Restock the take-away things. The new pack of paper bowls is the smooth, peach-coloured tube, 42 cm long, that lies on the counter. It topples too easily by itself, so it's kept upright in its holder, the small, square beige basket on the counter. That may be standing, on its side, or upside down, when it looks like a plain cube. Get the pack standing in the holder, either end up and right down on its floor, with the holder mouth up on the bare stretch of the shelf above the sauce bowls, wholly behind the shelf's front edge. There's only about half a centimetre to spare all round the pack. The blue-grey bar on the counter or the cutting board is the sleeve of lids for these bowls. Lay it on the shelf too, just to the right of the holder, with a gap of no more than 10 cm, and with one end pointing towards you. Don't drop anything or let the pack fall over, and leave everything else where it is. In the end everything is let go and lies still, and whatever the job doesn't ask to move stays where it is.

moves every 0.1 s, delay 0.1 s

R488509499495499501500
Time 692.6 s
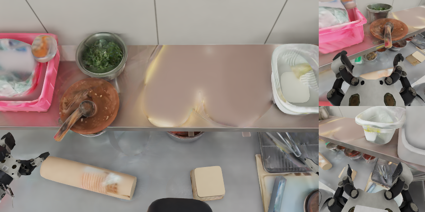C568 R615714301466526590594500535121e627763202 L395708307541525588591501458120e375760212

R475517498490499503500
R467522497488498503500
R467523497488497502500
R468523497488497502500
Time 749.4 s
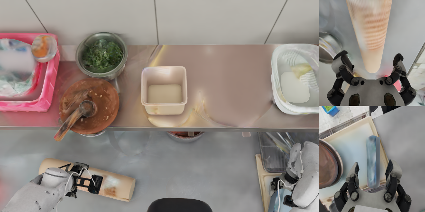C568 R614819272481583447406501535081e600703264 L404802289505598519476519405119e388682226

R499507501
R500507502
R499508502
R499507502
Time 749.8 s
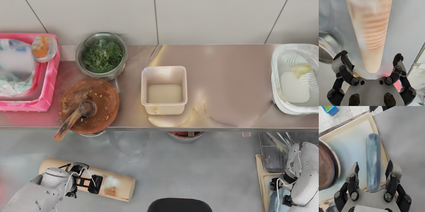C568 R614822273481583447406501535081e601706265 L404802289505598519476519405119e388682226

R499506501
R500506501
R500506501
R499504502
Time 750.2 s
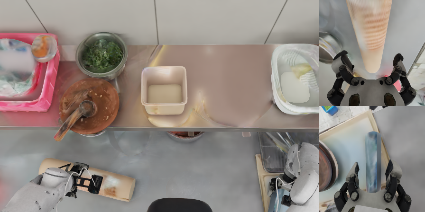C568 R614824273481583447406501535081e601708266 L404802289505598519476519405119e388682226

R499502502500501501460
R499501501500501501460
R499501500500500500460
R499500501500500500460e496500503
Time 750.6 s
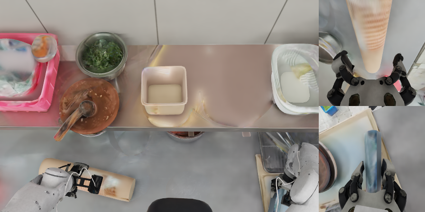C568 R614824273480582447407500536041e601708266 L404802289505598519476519405119e388682226

R499500501500500500460
R501500500500500500460
R501500500500500500460
R501500500500500500460
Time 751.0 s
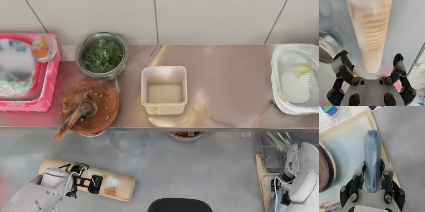C568 R614824273480582447407500536040e600706265 L404802289505598519476519405119e388682226

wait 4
R498482500
R496463499501501500490
R486459500507505502490
R476464498512509505490
R468468494514511507490
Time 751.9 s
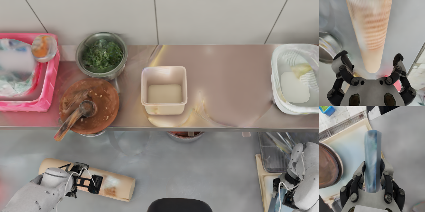C568 R607810272473586458410493543040e600693255 L404802289505598519476519405119e388682226

R466469494515512507490
R465469494515512507490
R466469495514512506490
R466468499514512506490
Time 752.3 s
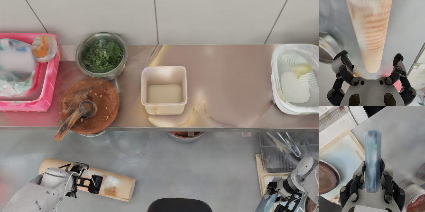C568 R595800270461590479419478554040e600681239 L404802289505598519476519405119e388682226

R465467502514512507490
R466466507514512508490
R466466511514511508490
R466465516514511508490
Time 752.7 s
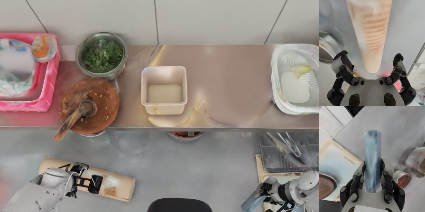C568 R581787273451587504432459561040e596673221 L404802289505598519476519405119e388682226

R466463519513512509490
R467462522512512509490
R467461525512512509490
R469459526512512509490e499502466
